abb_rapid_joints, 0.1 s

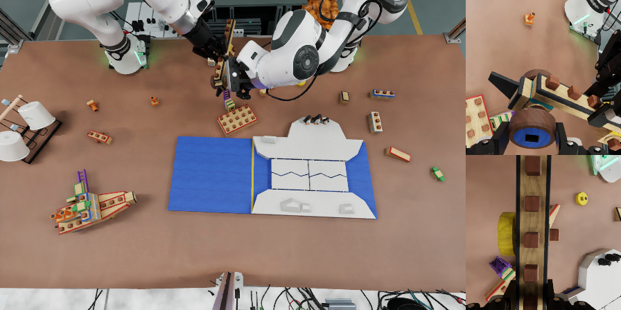R joints 24 -19 36 -141 47 144 -142, 228 -23 286, -4 49 -87, 18 86 48, 32. L joints -52 9 8 -114 -47 113 56, 313 17 276, -46 -48 -75, -83 -8 56, 51. Camera 826 30 936, -33 -2 -94, 0 100 -2
T_ROB_R: MoveAbsJ [24.4,-18.6,35.9,-141.0,47.2,143.6,-142.5], vmax, fine, tool0;
T_ROB_R: g_MoveTo 32.2;
T_ROB_L: MoveAbsJ [-51.9,9.0,8.5,-114.1,-46.7,113.1,56.3], vmax, fine, tool0;
T_ROB_L: g_MoveTo 51.2;

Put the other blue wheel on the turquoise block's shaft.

T_ROB_R: g_MoveTo 0.0;
T_ROB_L: MoveAbsJ [-51.8,8.9,8.5,-114.1,-46.8,112.5,56.4], vmax, fine, tool0;
T_ROB_L: g_MoveTo 11.6;
